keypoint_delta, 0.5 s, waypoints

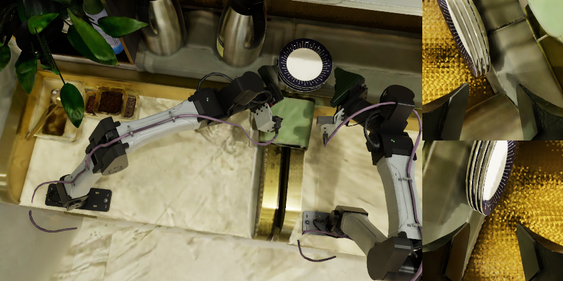R 338 849 377, -58 40 71, -32 -91 25, 61. L 159 881 405, 74 49 46, -48 86 -16, 61. Camera 1087, 0 97 24, 100 0 0

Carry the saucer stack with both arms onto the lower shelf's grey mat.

R518498456511517490517513514 L481480455528490477516474480
